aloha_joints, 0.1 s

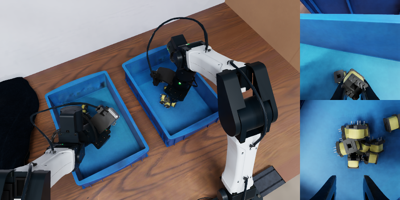R joints -8 112 80 -53 -7 -42, 379 -289 76, 12 10 -99, 56 -83 -2, 25. L joints -28 115 59 15 25 39, 398 -44 70, 40 -69 -60, -91 -30 -27, 14. Camera -16 12 834, 47 -24 -85, -46 -89 0
[-0.480, 2.015, 1.037, 0.265, 0.441, 0.673, 0.15, -0.134, 1.951, 1.398, -0.927, -0.117, -0.731, 0.27]

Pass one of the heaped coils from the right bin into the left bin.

[-0.491, 2.028, 1.001, 0.296, 0.423, 0.690, 0.09, -0.133, 1.945, 1.398, -0.924, -0.115, -0.731, 0.27]
